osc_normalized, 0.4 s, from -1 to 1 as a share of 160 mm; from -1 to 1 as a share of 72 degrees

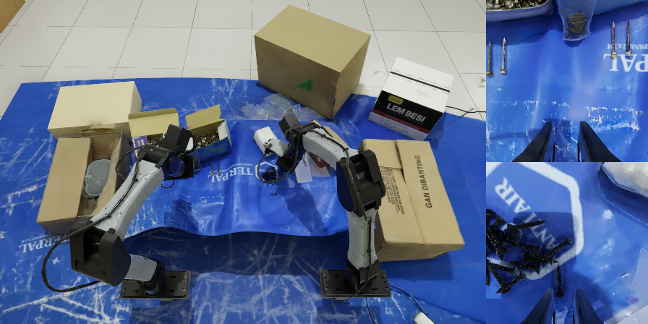R 393 -112 45, 9 22 -97, 84 -54 -4, 15. L 310 234 173, 43 4 -90, 8 -100 0, 17. Camera -185 32 988, 54 0 -84, 0 -100 -1

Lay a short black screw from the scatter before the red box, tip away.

[-0.007, 0.027, -0.061, 0.013, 0.017, 0.011, 0.69, 0.000, 0.000, 0.000, 0.000, 0.000, 0.000, 0.62]
